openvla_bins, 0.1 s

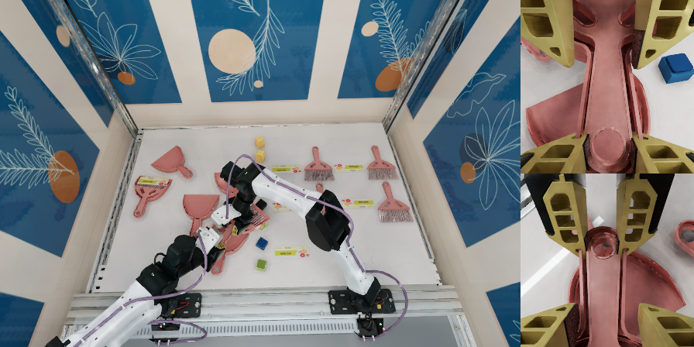R -100 179 927, -42 79 45, -72 -59 37, 38. L -135 230 927, 58 -21 79, 73 56 -39, 23. Camera 974, -1 -55 -84

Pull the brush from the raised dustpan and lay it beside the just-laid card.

128 128 128 128 128 128 106 128 128 128 128 128 128 0
